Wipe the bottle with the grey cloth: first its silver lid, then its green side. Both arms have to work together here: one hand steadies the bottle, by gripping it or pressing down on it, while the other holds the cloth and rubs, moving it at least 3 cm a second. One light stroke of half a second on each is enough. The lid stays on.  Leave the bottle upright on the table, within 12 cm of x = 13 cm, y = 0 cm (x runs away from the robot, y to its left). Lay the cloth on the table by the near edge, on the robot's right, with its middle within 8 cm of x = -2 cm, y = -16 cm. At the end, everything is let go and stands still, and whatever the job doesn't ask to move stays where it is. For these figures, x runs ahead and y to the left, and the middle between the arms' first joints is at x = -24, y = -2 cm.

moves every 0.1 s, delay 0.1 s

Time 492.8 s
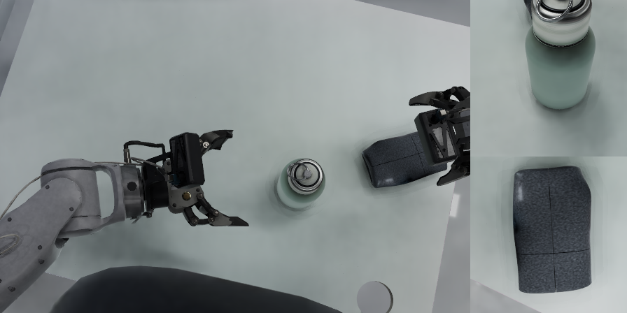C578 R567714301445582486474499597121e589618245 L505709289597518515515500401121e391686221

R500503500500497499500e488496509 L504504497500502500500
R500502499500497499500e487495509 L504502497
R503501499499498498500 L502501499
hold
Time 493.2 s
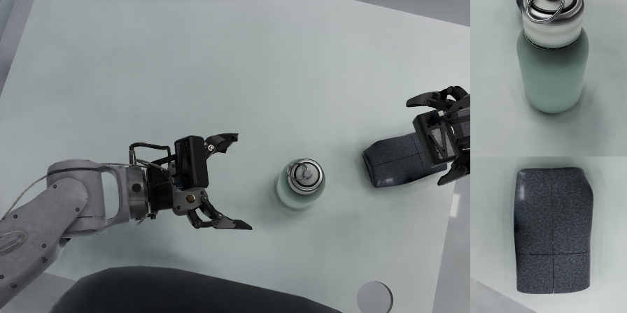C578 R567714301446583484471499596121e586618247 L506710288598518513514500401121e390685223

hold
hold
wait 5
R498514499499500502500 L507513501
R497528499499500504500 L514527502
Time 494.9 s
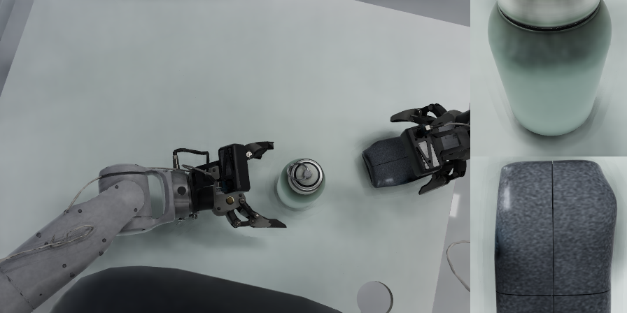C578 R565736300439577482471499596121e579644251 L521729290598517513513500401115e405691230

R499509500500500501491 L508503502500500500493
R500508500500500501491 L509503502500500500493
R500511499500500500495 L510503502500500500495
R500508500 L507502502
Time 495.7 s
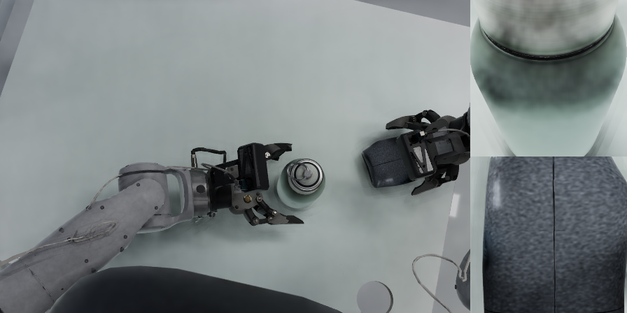C578 R566742300439577482471499596113e574655249 L527731291598518512512500401108e410692232

R499503501 L505501501
R499502501 L502500501
hold
hold
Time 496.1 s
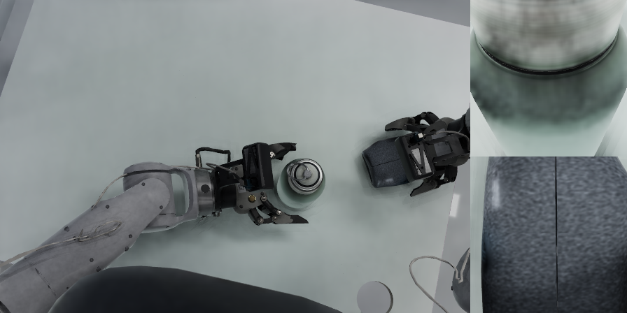C578 R565743300439577483471498596113e574657249 L528731291598517512513500401108e411692233

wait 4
R500500500500500500500
hold
R500500500500500500480
R500500500500500500480
R500500500500500500487
hold
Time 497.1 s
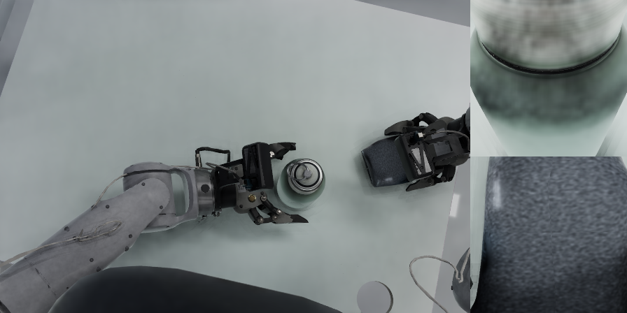C578 R565743300439577483471498596094e574657249 L528731291598517513513500401108e411692233

hold
hold
hold
R500500500500500500483
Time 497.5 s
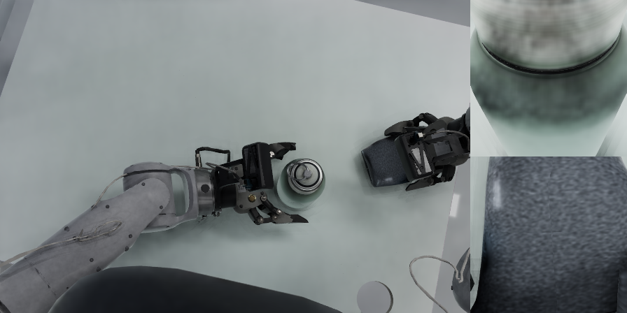C578 R565743300439577483471498596094e574656249 L528731291598517513513500401108e411692233

R500500500500500500483
R500501499500500500488
R500501499500500500494
R500501499500500500494
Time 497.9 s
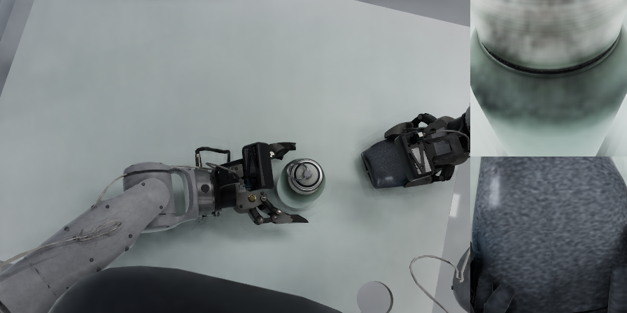C578 R565742300439577483471498596083e575655249 L528731291598517513513500401108e411692233

R500500499500500500494
R500500500500508500504
R500500502500515500500e532462496
R500497499499517502490
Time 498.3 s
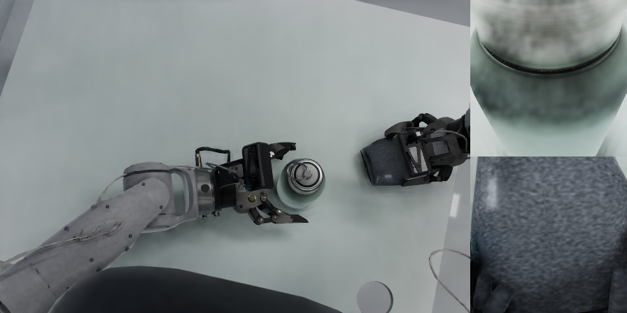C578 R565743301438578490481498598084e580648248 L528731291598517513513500401108e411692233

R500497500499518502490
R501498499499518501504
R501499498499518501500
R501499498499518501500
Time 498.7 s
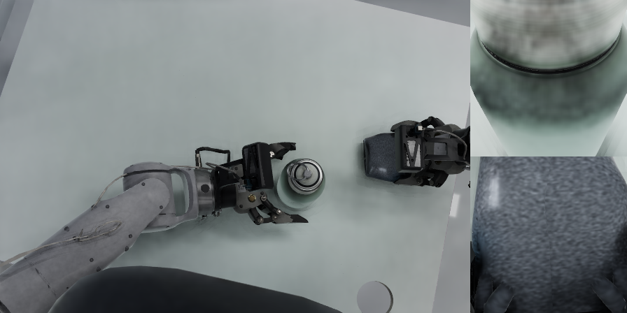C578 R564743303437577507508498600083e591639243 L528731291598517513513500401108e411692233

R501499498500517501500e517485486
R501499499500517500500e515486486
R502500498499517500500
R502500498499517501500
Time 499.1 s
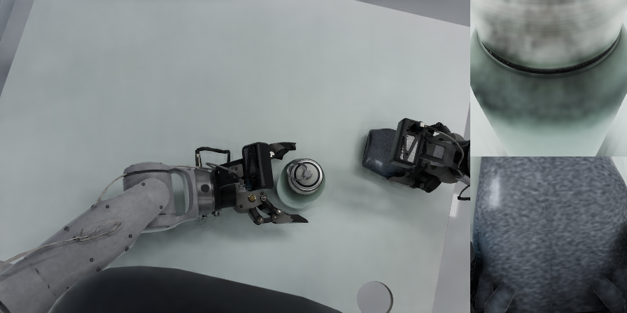C578 R564742304441577524534497594083e598634237 L528731291598517513513500401108e411692233

R502500498499517501500
R501500498499517500500
R501500498499518500500
R501500498499517501500
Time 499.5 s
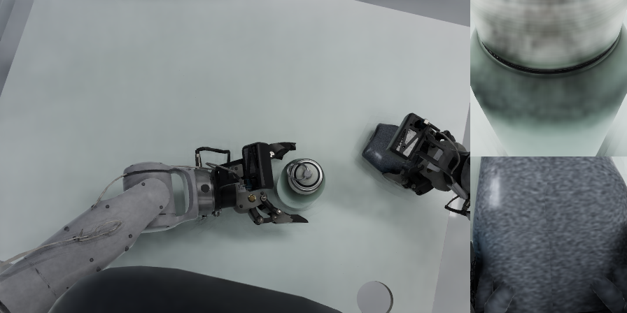C578 R565743305449577538557497582083e603632231 L528731291598517513513500401108e411692233

R501500498500517501500
R501500498500517501500e510504483
R500500498499517501500e509505483
R500501498499518502500
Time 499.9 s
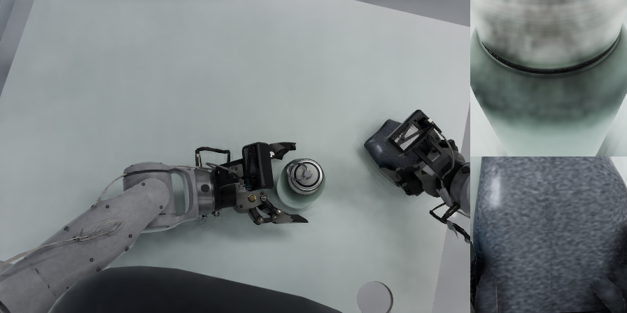C578 R566742306460577551576497565082e606632225 L528731291598517513513500401108e411692233

R500501497499517502500
R500502497499517501500
R500502497499517501500
R498501496499509501514
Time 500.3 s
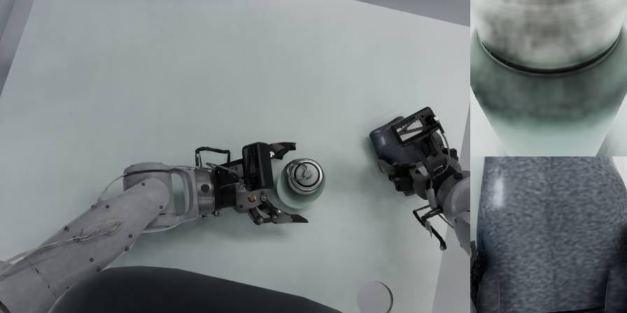C578 R567742308474576560591498542080e608634222 L528731291598517513513500401108e411692233

R498501495499502501513
R502496497497501507513
R504490498494501513506
R510486503494501515508
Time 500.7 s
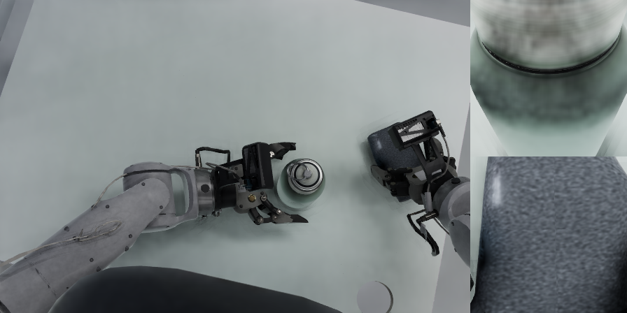C578 R566741304466577555590510541097e609634220 L528731291598518513513500401108e411692233

R510486504495501515505
R511490504495502514500e502506494
R509492504494501515500e500509498
R509498504495501513473
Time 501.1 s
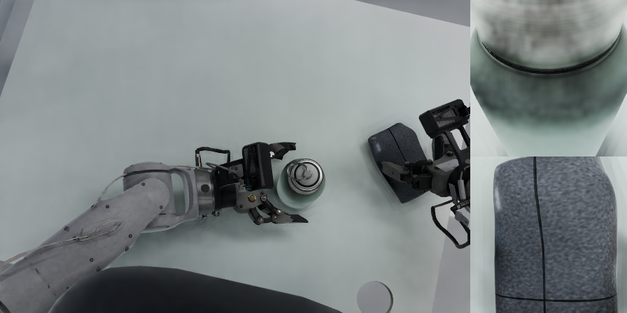C578 R568736305448571547585535539101e609635219 L528731291598518513513500401108e411692233

R509503505496501510473
R505504503497501508484
R504502503499501503500
hold
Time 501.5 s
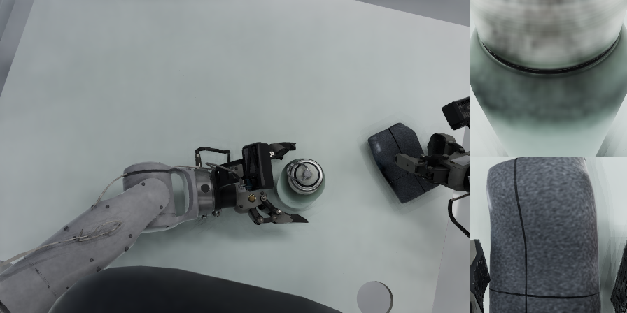C578 R570738306442568545581546536075e608638221 L528731291598518513513500401108e411692233

R499498502
R500498502
R500498502
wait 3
R498501497500500500488 L501500500500500500480
R496503494500500500488 L501500500500500500480
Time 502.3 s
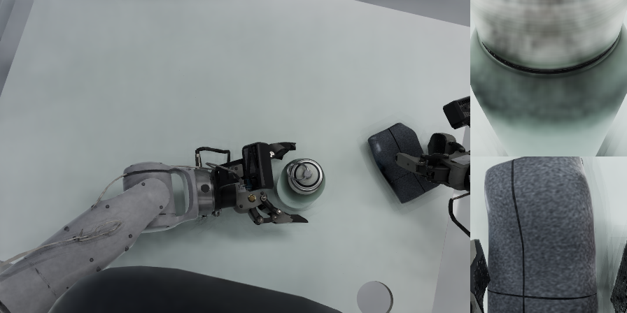C578 R570737306442567545581546536071e608638221 L528731291598518513513500401101e411692233

R499505495500500500482 L501500500500500500472
R503506498500500500488 L501500500500500500482
R506506499499500500482 L501500500500500500474
R506506500499500500487 L501500500500500500479
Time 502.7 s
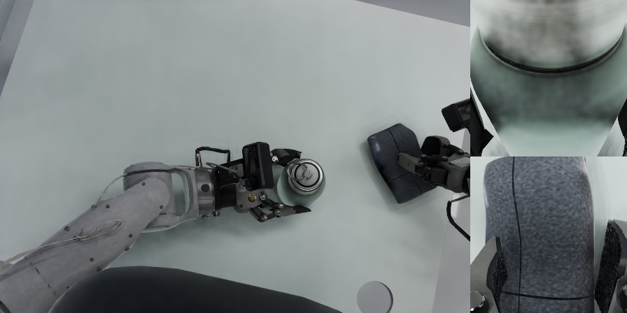C578 R570738305441567545581546537049e608639221 L528731291598518513513500401077e412693233

R504505500500500499481 L501500500500500500464
R501503499500500499486 L500500500500500500464
R500503498499500499490 L500500499500500500464
R501503497499500500491
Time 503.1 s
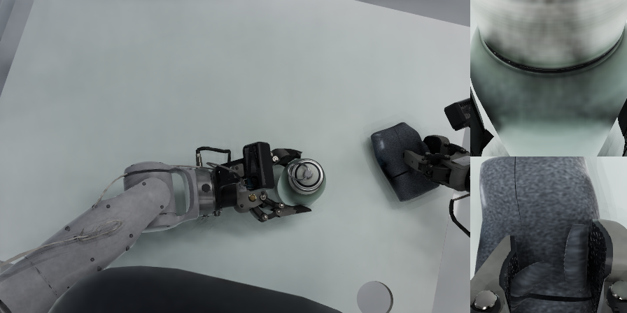C578 R571739306442567546581546537039e608639221 L528731291598518513513500401077e412693233

R501503497499500500491
R501503497499500500491
R500502497
R500502498
R500501498
R500500498
R500495498
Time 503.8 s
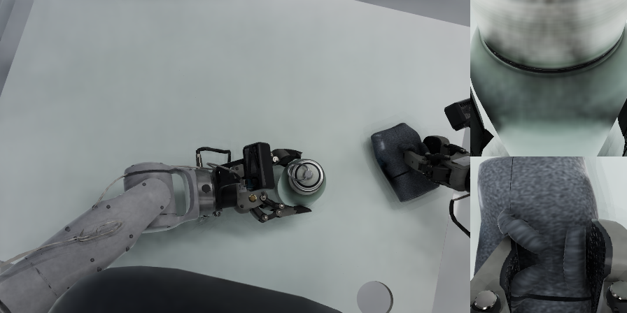C578 R571739306441567545581546536039e608639221 L528731291598518513513500401077e412693233

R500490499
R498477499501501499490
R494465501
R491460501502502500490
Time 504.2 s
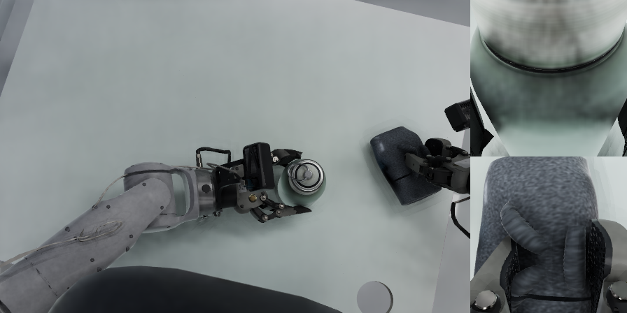C578 R570732304443569544582545535038e610636216 L528731291598518513513500401077e412693233

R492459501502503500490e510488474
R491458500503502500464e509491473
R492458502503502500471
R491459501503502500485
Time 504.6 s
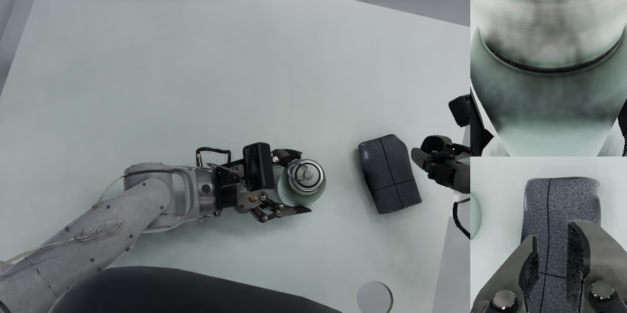C578 R566719302446570546584543533000e613631209 L528731291598518513513500401077e412693233

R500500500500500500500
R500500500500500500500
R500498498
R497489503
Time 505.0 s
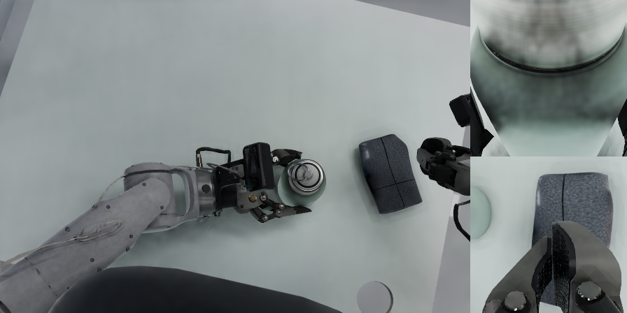C578 R566717301446571546584543532000e614630206 L528731291598518513513500401077e412693233

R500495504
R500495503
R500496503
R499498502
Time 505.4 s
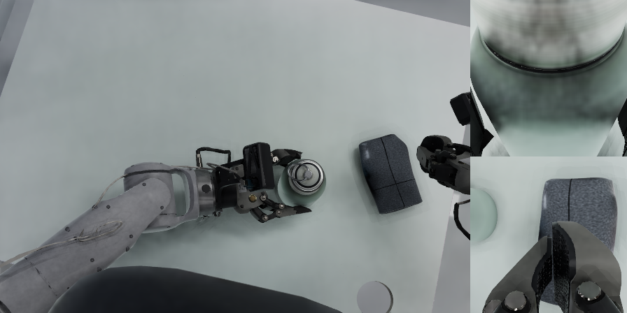C578 R566716302446570547584543532000e614629205 L528731291598518513513500401077e412693233

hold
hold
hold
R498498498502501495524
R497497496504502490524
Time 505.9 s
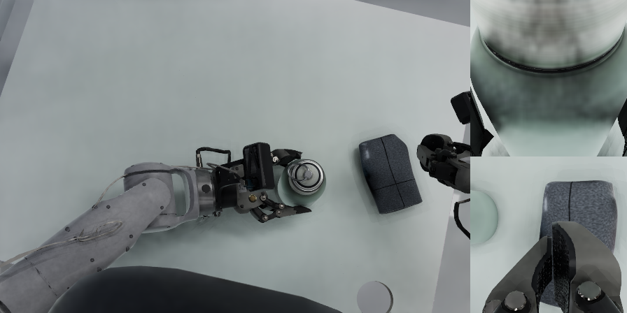C578 R566715302449571549586540532007e614629204 L528731291598518513513500401077e412693233

R495495494504502490540
R496496494504502490527
R496496494504502489539
R495497493504502489528
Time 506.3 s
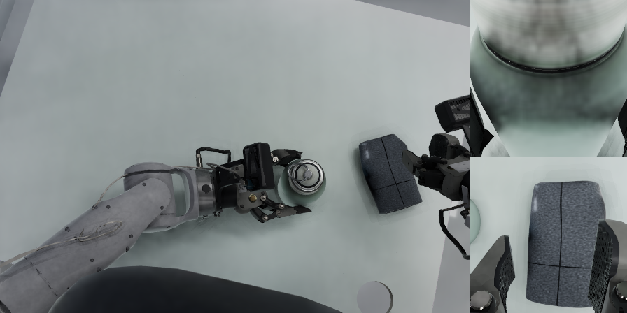C578 R565714301463575555593523530057e615628201 L528731291598518513513500401077e412693233

R495497493504501489539
R495497493504502489527
R495497494504502489538
R494497493504501490526
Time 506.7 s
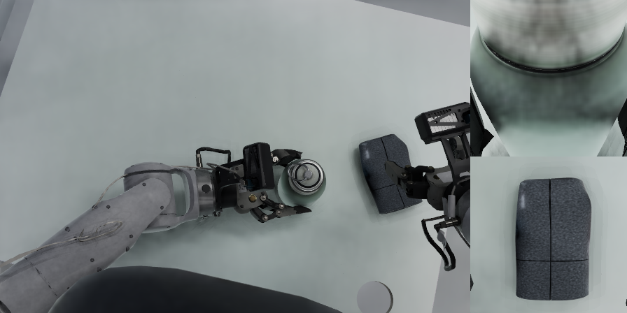C578 R564712299479576561596505528106e615628199 L528731291598518513513500401077e412693233

R496499495502500494514
R496501497
hold
hold
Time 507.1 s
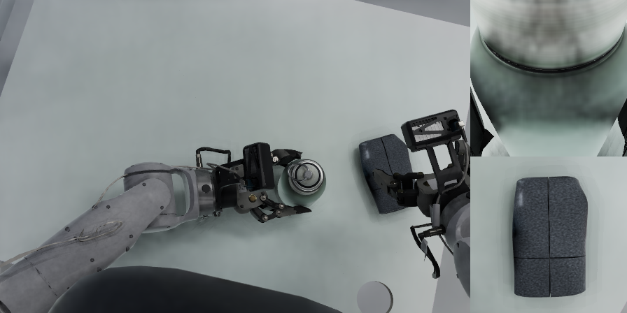C578 R563712298482576563596499528120e615628199 L528731291598518513513500401077e412693233

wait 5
R502509501498500508492
R504518503496500515492
R511522505495502516486
R510523505494501516490
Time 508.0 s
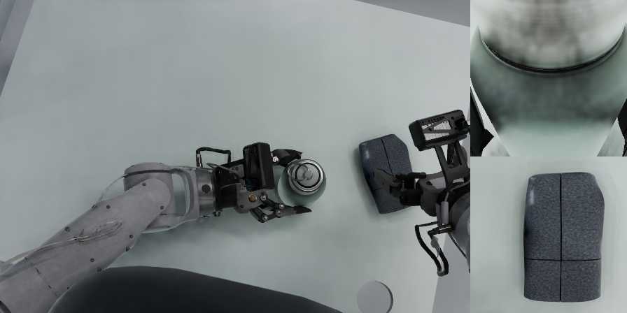C578 R563718298468575558594518528109e615629201 L528731291598518513513500401077e412693233

R509524505495501515485
R509525506495501515489
R507526504496501513483
R507524504497501508488
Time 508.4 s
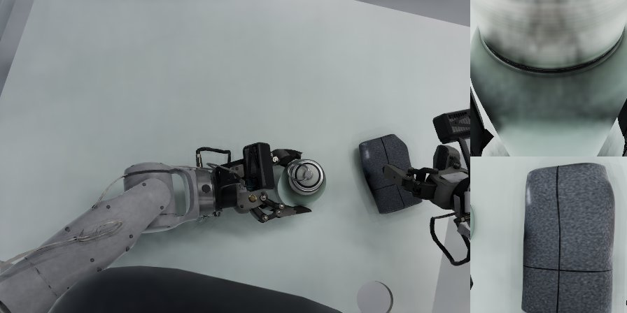C578 R565727300452570554588540526090e614633206 L528731291598518513513500401077e412693233

R504520501497500506493
R503514502498500505500e497512506
R501511502500501503491e498511503
R498509500500501501491
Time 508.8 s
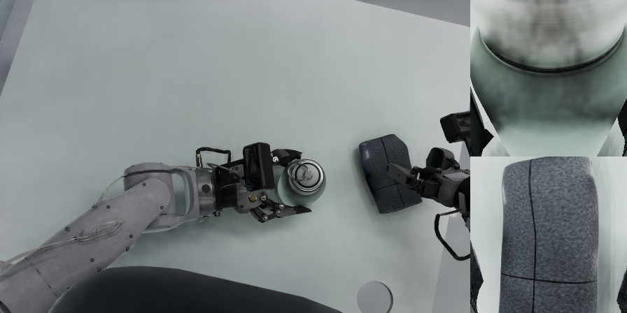C578 R566733300448568552585546525080e613636209 L528731291598518513513500401077e412693233

R496508499500500500495
R497507500
R498508499
R499508499
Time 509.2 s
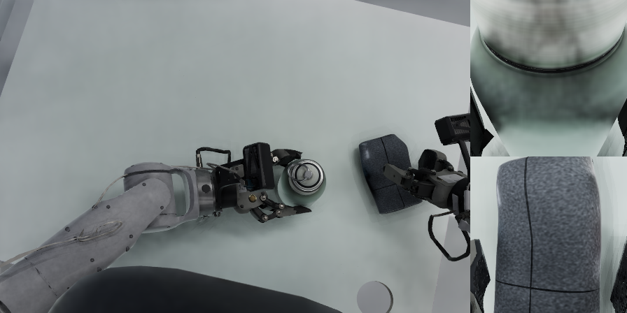C578 R565736300448568552585546525075e612638211 L528731291598518513513500401077e412693233

R499506499
R500503499
hold
hold
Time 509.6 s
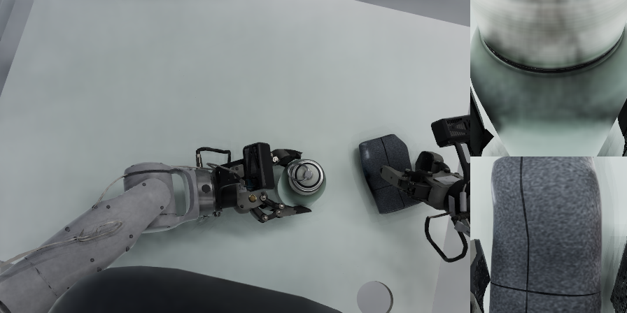C578 R564737300448568552585546525075e612639211 L528731291598518513513500401077e412693233

hold
R501503500500500500488
R501504500500500500488
R501505500500500500482
R503504501500500500488
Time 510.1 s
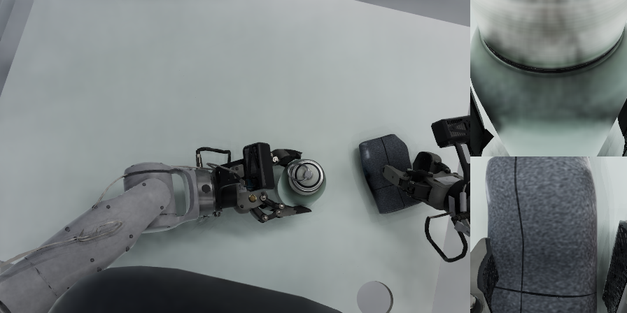C578 R565738300448568552585546525060e612639212 L528731291598518513513500401077e412693233

R504504501500500500482
R505504501500500500487
R503503500499500500481
R503502500499500500485
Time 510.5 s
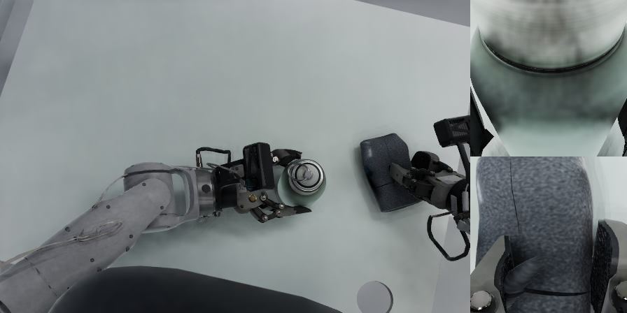C578 R566739301448567552585547525044e611640213 L528731291598518513513500401077e412693233

R502502499500500500486
R501502499500501500487
R501502499499501500488
R501502499
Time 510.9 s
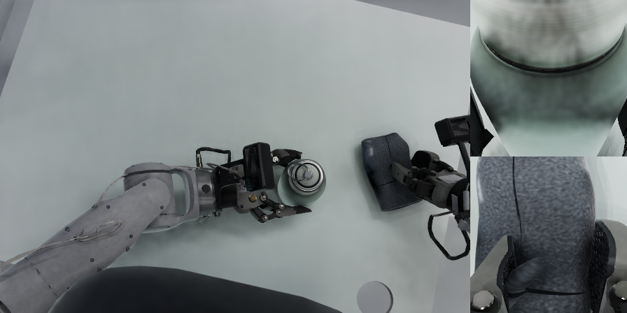C578 R566739301447567552585547525042e611640213 L528731291598518513513500401077e412693233

R501501498
hold
R501500499
hold
hold
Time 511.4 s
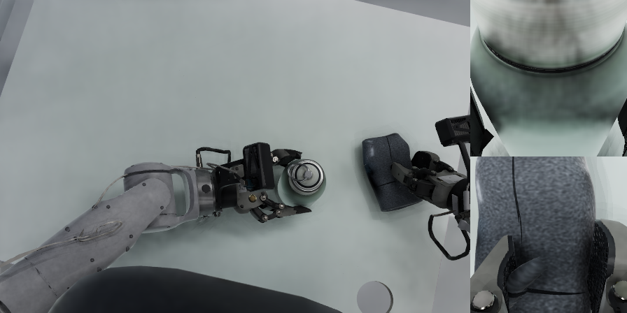C578 R566739301448567552585547525041e611640212 L528731291598518513513500401077e412693233

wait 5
R500496500
R500492500
R500487501
R499484502
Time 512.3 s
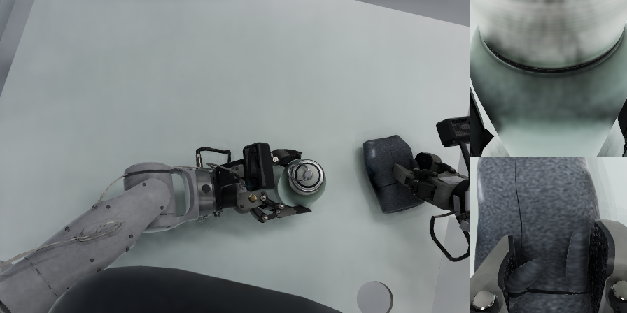C578 R567738300448569551585547524041e612639211 L528731291598518513513500401077e412693233

R499489503
R499493504
R499496504
R498496504
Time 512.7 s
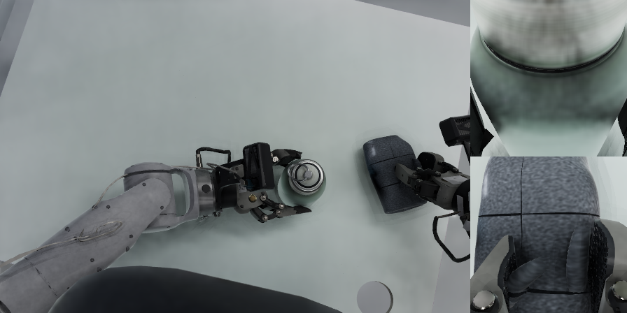C578 R567736300448569551585547524041e612638210 L528731291598518513513500401077e412693233

R498496504
R498496504
R498496503
R499497502
hold
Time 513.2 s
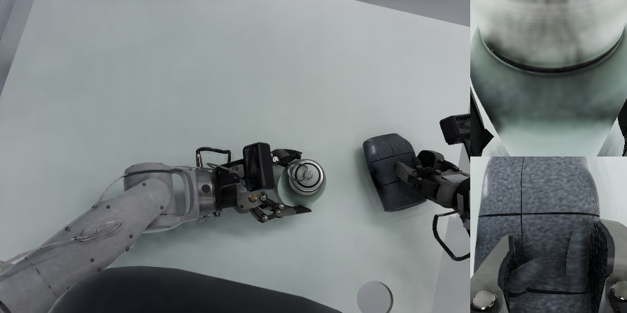C578 R566735300448568552585547524041e613637210 L528731291598518513513500401077e412693233

hold
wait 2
R495478499501500499490
R491456497501500497490
R489443498502499497490
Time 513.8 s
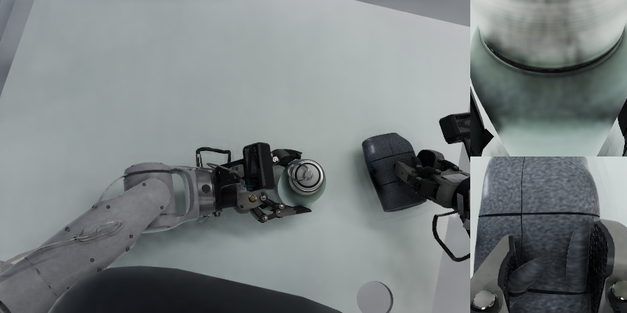C578 R564727299449569552586545524041e614635206 L528731291598518513513500401077e412693233

R489441499502500498490
R485444498502500498490
R481446496502500497490e502496476
R474463493502500497490e501501485
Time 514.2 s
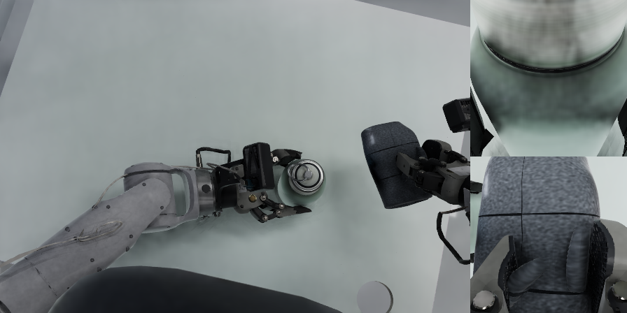C578 R558705298453571552588541524041e616630197 L528731291598518513513500401077e412693233

R469480491
R466490487500499498490
R465495488
R463499489501499498490
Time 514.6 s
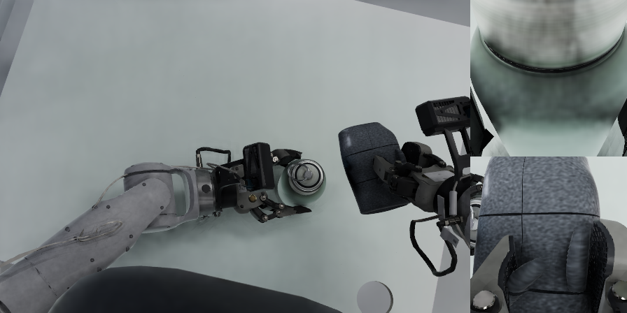C578 R546698295455571554589538525041e616630196 L528731291598518513513500401077e412693233

R466504489
R475504490
R481507491
R484509493500499499490
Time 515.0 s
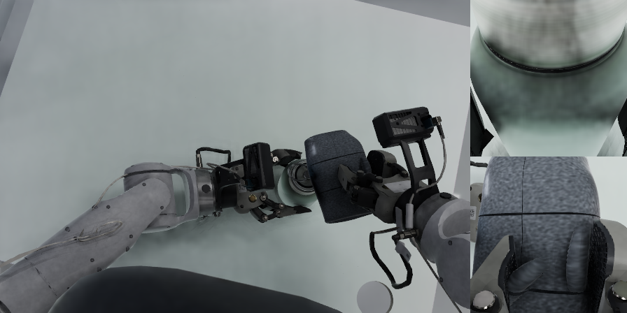C578 R536699292456571555590536525040e615630200 L528731291598518513513500401077e412693233

R484509492
R488507494499499499462
R492508495499500499463
R495509496499500500463
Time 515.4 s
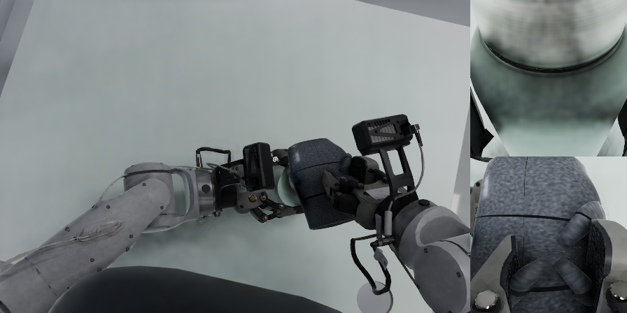C578 R531701290457571555590535526038e615631203 L528731291598518513513500401077e412693233

R495510496
R496509497
R497510497e499508502
R497511496e499508502
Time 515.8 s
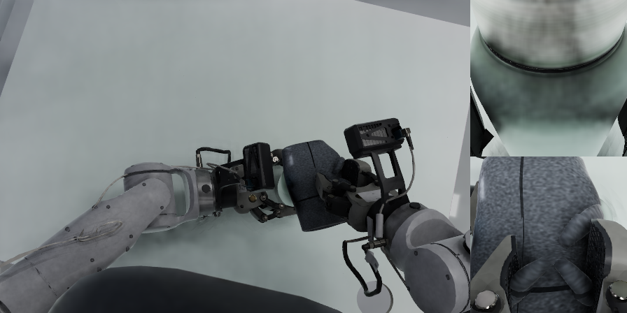C578 R529703290456571555590535526038e614632205 L528731291598518513513500401077e412693233

R498509496
R499508495
R500507495
R501507495
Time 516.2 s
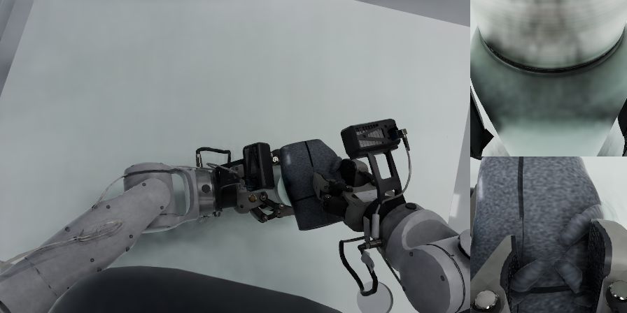C578 R529704290456570556590535526038e614633205 L528731291598518513513500401077e412693233

R501507495
R500507495
R500507495
R501507495
R500505500497500501490
R500503506497500504490
R500503509498500502490
R500504510
R497503510
